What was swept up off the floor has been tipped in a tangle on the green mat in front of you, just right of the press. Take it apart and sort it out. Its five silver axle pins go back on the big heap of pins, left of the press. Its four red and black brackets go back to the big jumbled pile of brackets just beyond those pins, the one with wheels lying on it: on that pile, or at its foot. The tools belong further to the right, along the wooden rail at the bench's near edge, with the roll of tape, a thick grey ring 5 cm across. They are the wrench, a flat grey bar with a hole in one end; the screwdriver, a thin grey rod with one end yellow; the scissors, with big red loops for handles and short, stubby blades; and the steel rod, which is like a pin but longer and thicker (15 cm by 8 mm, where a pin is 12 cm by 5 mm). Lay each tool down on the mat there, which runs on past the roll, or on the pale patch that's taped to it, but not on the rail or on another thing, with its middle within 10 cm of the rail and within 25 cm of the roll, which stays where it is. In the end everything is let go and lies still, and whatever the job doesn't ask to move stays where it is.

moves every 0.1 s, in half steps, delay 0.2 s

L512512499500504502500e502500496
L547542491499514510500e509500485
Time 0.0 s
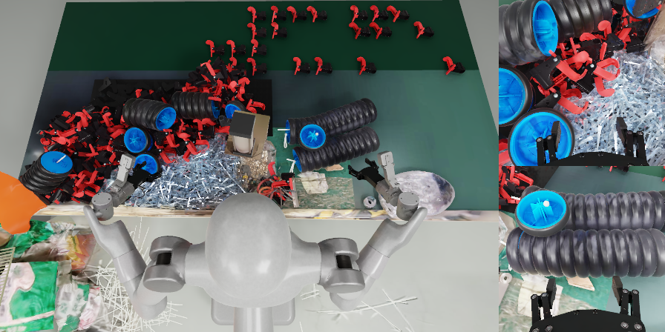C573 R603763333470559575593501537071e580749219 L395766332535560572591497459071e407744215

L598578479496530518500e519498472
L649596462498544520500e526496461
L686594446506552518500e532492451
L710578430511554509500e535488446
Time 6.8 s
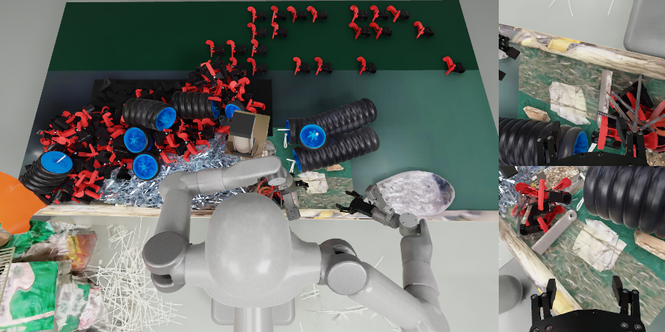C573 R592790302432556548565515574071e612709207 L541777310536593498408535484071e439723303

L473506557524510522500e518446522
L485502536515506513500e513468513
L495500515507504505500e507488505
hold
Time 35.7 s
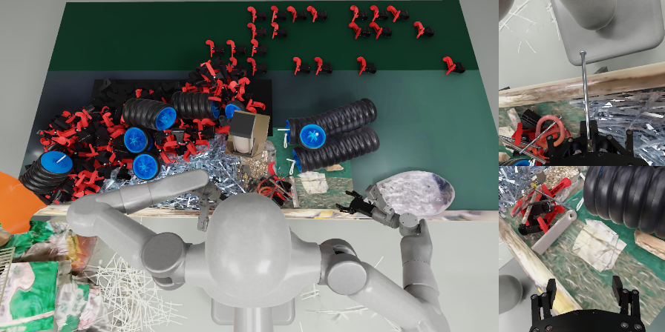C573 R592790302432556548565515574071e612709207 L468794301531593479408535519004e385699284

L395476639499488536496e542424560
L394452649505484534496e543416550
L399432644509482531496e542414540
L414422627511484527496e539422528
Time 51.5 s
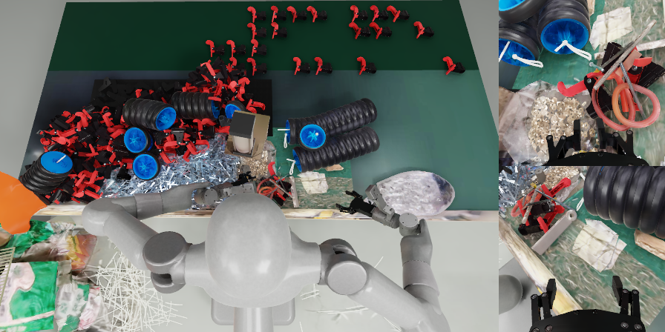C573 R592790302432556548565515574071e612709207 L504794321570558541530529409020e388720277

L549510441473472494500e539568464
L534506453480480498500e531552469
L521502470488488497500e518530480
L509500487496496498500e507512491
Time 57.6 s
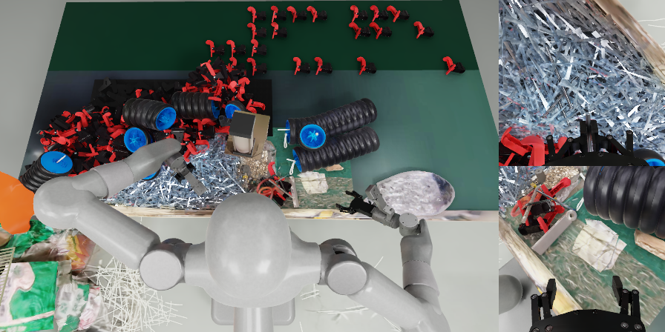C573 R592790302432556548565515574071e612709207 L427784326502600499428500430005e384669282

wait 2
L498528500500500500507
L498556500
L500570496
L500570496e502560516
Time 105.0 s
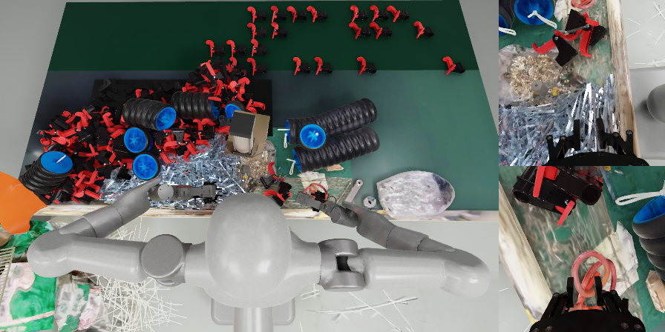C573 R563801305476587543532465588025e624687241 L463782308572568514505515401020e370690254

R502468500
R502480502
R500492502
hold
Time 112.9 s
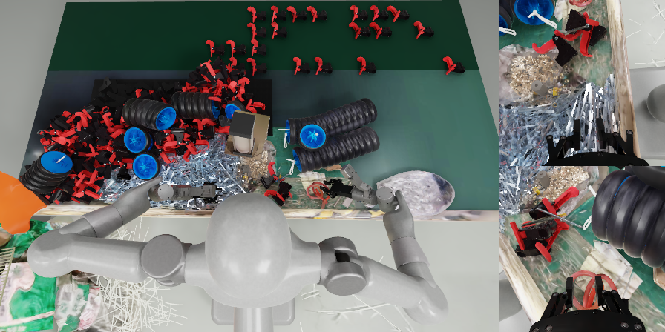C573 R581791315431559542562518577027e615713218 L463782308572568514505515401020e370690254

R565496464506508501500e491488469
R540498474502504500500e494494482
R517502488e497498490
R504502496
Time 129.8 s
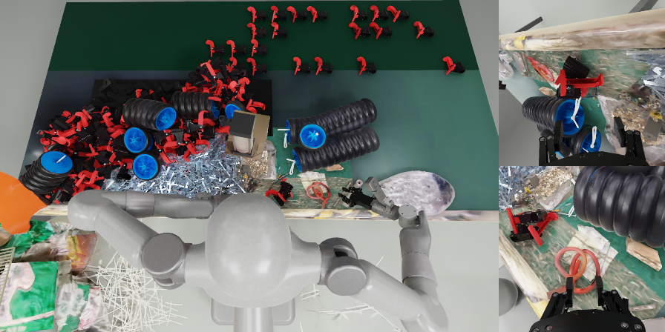C573 R592789309432556548565515574027e613712212 L497786303568570523427561532065e384703282

hold
L502506504500502500500e504504504
L519518512502510500500e518514518
L546530522504522500500e538530537
L565538530504528500500e555544547
L580538535502528496500e567550548
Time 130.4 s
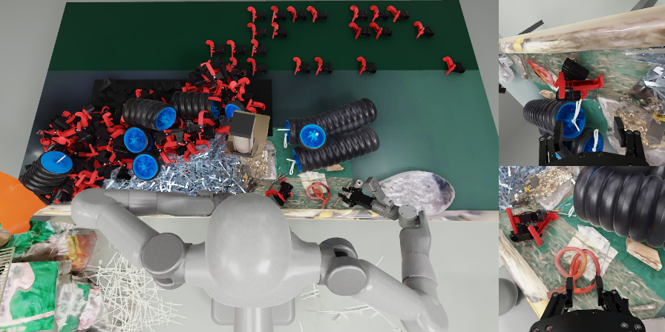C573 R592789309432556548565515574027e613712212 L501790305569570518430560539065e388706285

L587532532500526496500e572552543
L583526524500520496500e569548534
L572516515497516494500e558540523
L545510506498510496500e537524513
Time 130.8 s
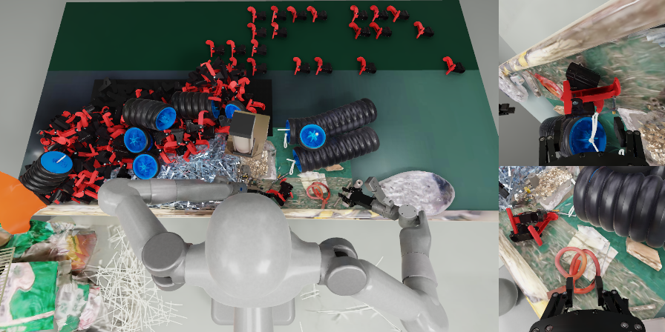C573 R592789309432556548565515574027e613712212 L519798312573568504440561552065e400715293

L520502504e516510504
L506500499
hold
L504498498
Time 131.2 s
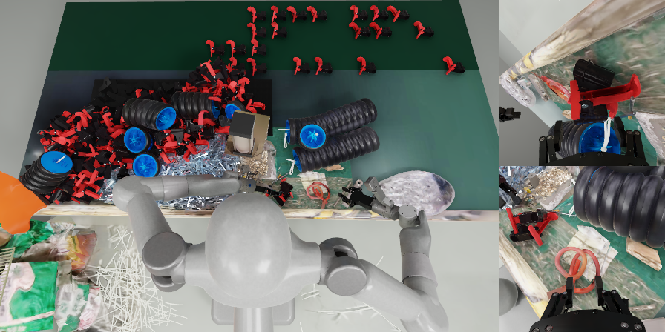C573 R592789309432556548565515574027e613712212 L523799313574567502442562553065e406719295

L504498498
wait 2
L514512499
L528524497
L532528497
L530530497
L524526498
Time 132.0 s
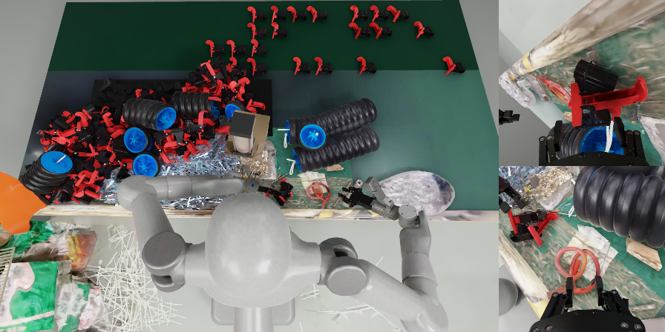C573 R592789309432556548565515574027e613712212 L528803313574567501443562553065e410722296

L520520496
L510510497500500500477
L504504498500500500477
L500502500500500500484
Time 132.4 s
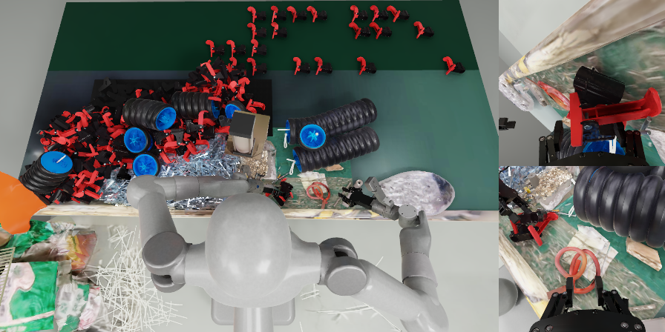C573 R592789309432556548565515574027e613712212 L532806313574567501443562553052e414724297

hold
hold
hold
hold
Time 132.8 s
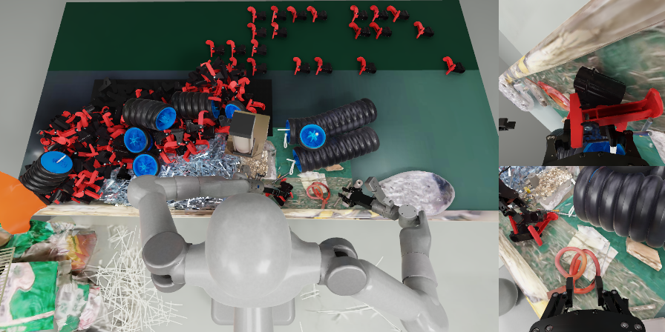C573 R592789309432556548565515574027e613712212 L532806313574567501443562553043e415724297

L500502498500500500460
L500502498500500500460
L500500498500500500470
L500500500500500500470
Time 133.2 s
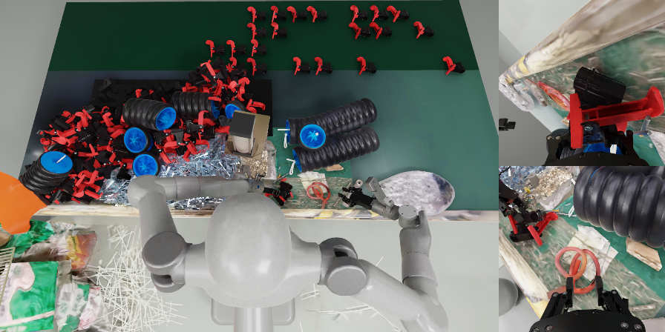C573 R592789309432556548565515574027e613712212 L532806313574567501443562553031e414724297

L500500500500500500470
L499496490
L498490482
L498480480
L497470484
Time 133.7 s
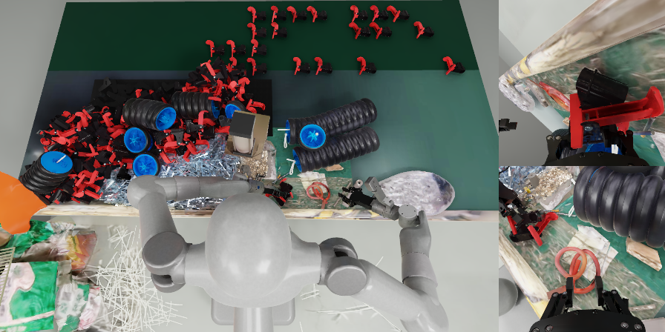C573 R592789309432556548565515574027e613712212 L532804310574567501443562554031e413724297

L498454496
L498442504
L499462506
L501486506
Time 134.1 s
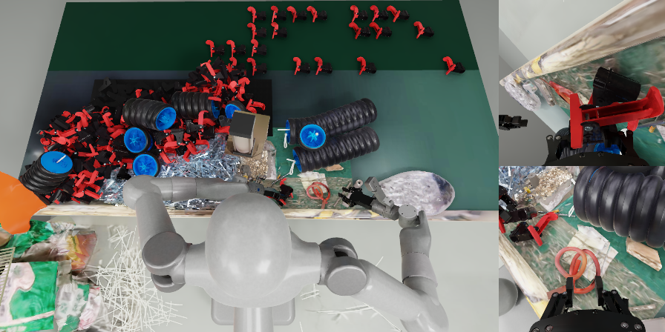C573 R592789309432556548565515574027e613712212 L532797308574567501443562553031e411722297

L498500504
L498500504
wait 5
L485498507500500504490e492492501
L448496521501498510490e470470499
L401488541502494518490e443444495
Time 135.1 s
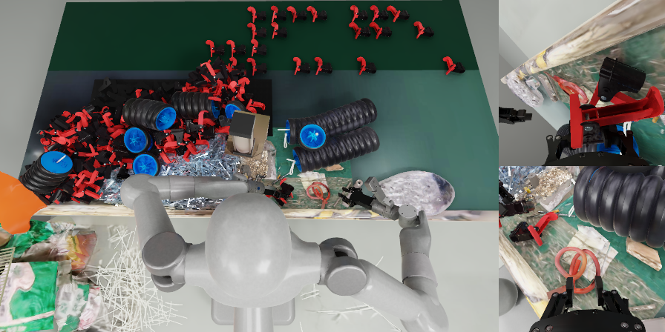C573 R592789309432556548565515574027e613712212 L531795309573568501442562553031e408718297

L358478552504490526490e420420483
L332458554505486528490e406404467
L323440543503484528490e402396445
L328426530502482524490e404400423
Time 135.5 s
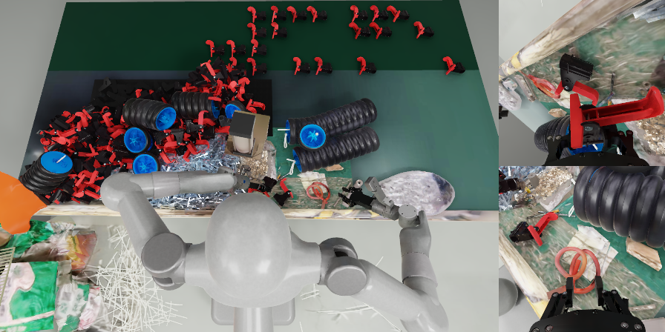C573 R592789309432556548565515574027e613712212 L504791318561579506430551550031e395706292

L346416511502480518490e415412404
L373414492501480512490e428430394
L406418479501484506490e444452393
L435430474500486502490e461472403
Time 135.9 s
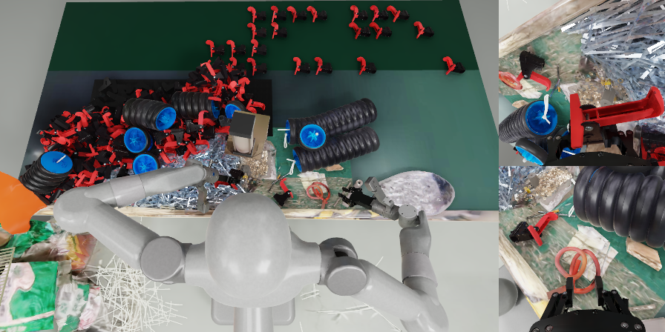C573 R592789309432556548565515574027e613712212 L472775320548587513417540539031e379689276

L460448476502490500490e475486424
L478470484e486494453
L493488493e494498480
hold
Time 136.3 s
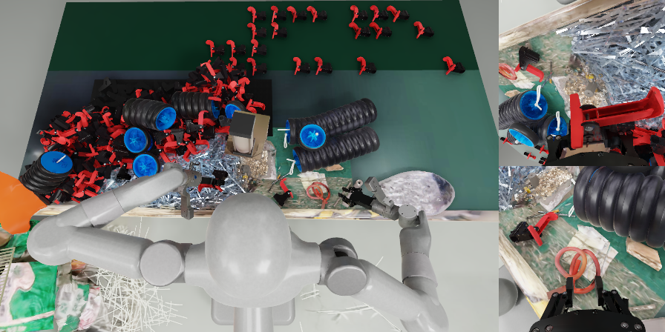C573 R592789309432556548565515574027e613712212 L462764315546587517414539533031e372683261

hold
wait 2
L499500506e500500500
L494500525504500500490e501500506
L491500549510502499490e503500514
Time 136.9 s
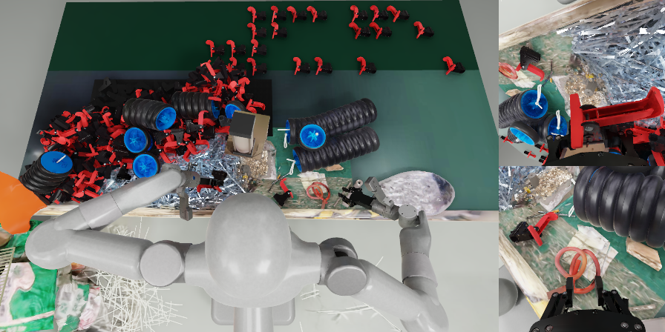C573 R592789309432556548565515574027e613712212 L462763316546587518414539533031e372683260

L487498572514504501490e506498524
L480496590516508502490e511498533
L476494605520510504490e514500539
L473492615521510506490e516502543
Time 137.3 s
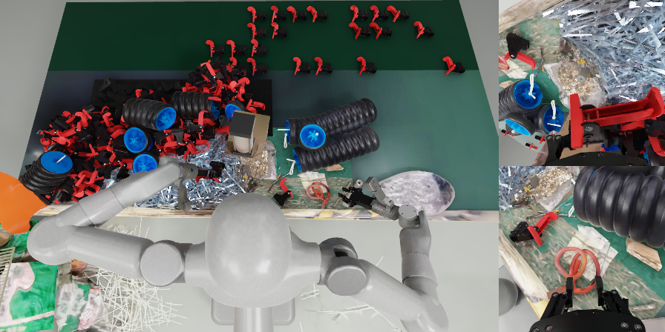C573 R592789309432556548565515574027e613712212 L458762332546585525415534541031e373683265

L471490619521512506490e519504548
L467488622521512506490e523506550
L463490618517512508490e525508552
L460492612513512511490e529510555
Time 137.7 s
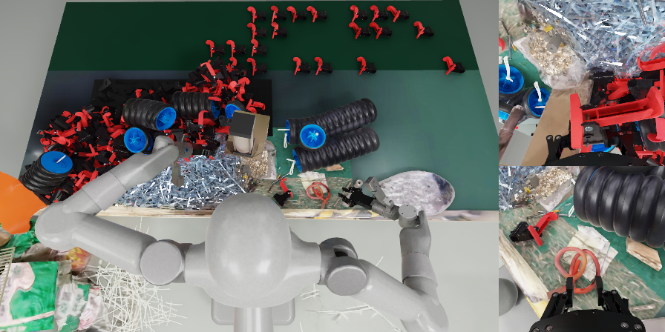C573 R592789309432556548565515574027e613712212 L451760357545583534418522553031e377684275

L458494606509512513490e533514555
L457496596505510514490e537516555
L456502585501506510490e539518551
L454508571497504510490e539520547
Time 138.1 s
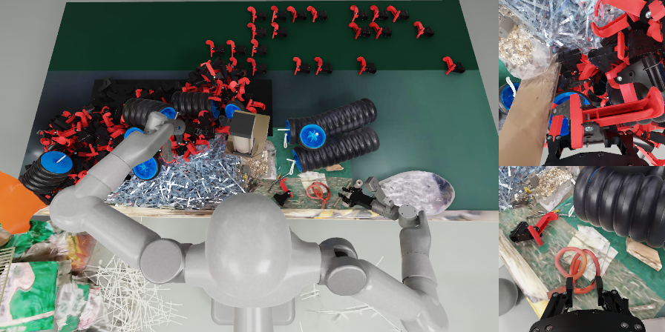C573 R592789309432556548565515574027e613712212 L441759378540584536422511561031e384687285

L453514557493502511490e540522544
L458518542489498507490e542522540
L459524530486496505490e540522536
L463528518484494505490e539522532
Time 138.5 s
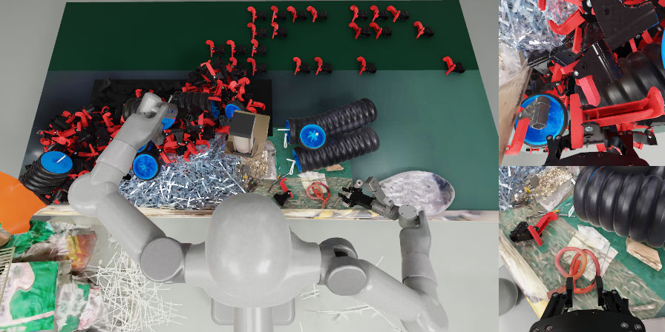C573 R592789309432556548565515574027e613712212 L432761388534589531422508562031e391690293

L469530507484492503490e537522529
L476530498484492500490e532520523
L479528494484492500490e530516519
L487524491486494499490e526514516
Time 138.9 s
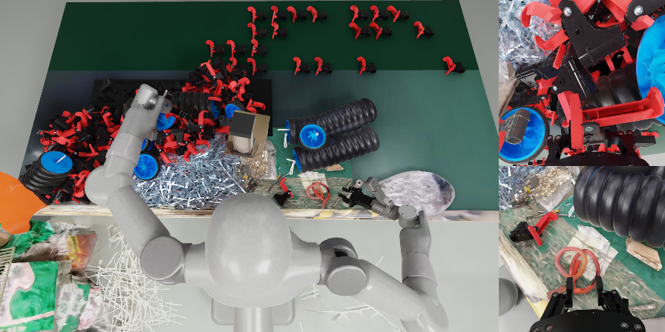C573 R592789309432556548565515574027e613712212 L424767390530592523419513557031e398694299

L493518493490496499490e519510510
L497512494494496501490e511506507
L502504498e504504502
hold
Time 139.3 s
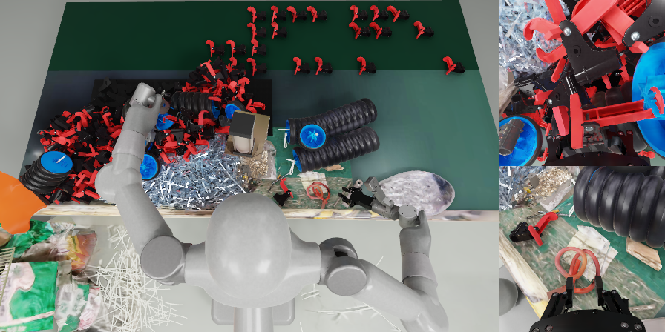C573 R592789309432556548565515574027e613712212 L421770389529594517416517552031e402696301

L506502499
L504502498
hold
hold
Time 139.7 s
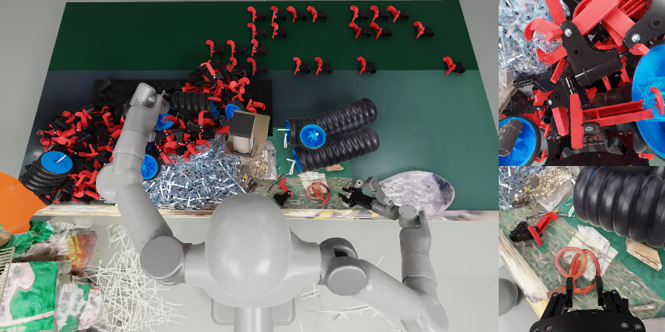C573 R592789309432556548565515574027e613712212 L422770389529594517416517552031e402697301

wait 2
L500510500500500500507
L500520500
L500522500
L502520500
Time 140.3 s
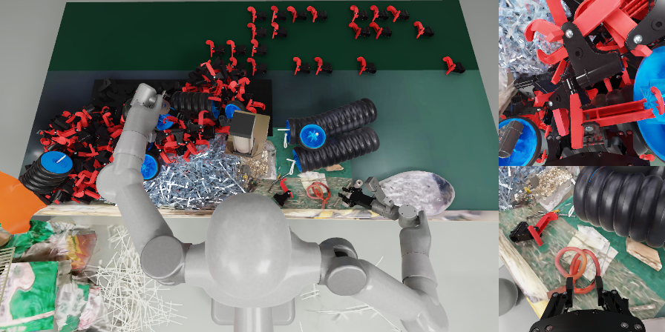C573 R592789309432556548565515574027e613712212 L421772389529594517416517552031e402697301

L502520498e507490507
L502522498e507486507
L492510501500502504524
L496502502500502502524
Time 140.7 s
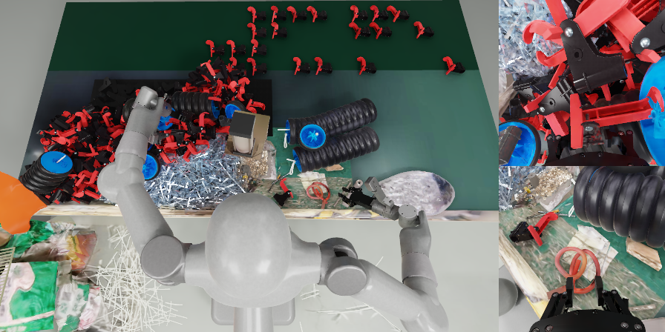C573 R592789309432556548565515574027e613712212 L422776389530594517416518552031e403697302

L500498502500500500517
hold
hold
hold
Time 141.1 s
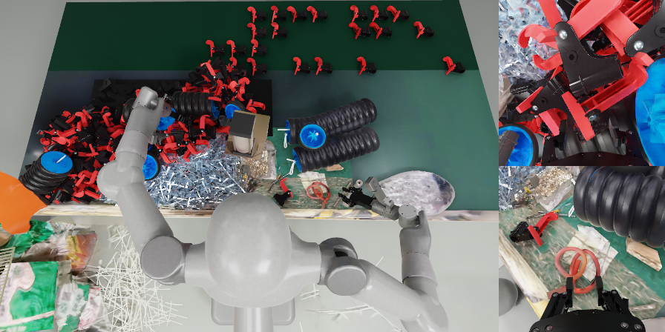C573 R592789309432556548565515574027e613712212 L422776389530594516417517553054e403696302

hold
L498482498
L494464497
L490442499
L492430499
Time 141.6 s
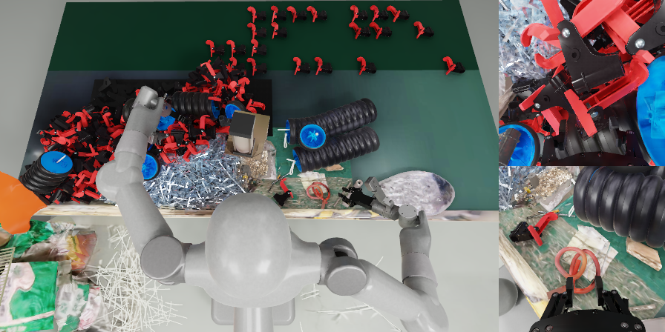C573 R592789309432556548565515574027e613712212 L422771388530594516417517552054e402694301

L494422501500500500508
L494420501500500500508e492440497
L494420501502500502509e496436496
L488420501503500506506
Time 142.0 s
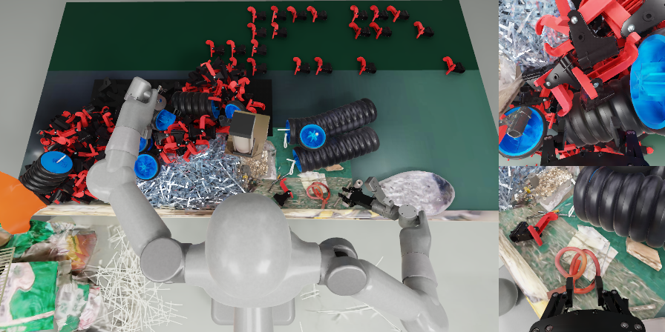C573 R592789309432556548565515574027e613712212 L422757388532594516417519552060e400687301

L492452501
L496486500
L496502498
L496502498
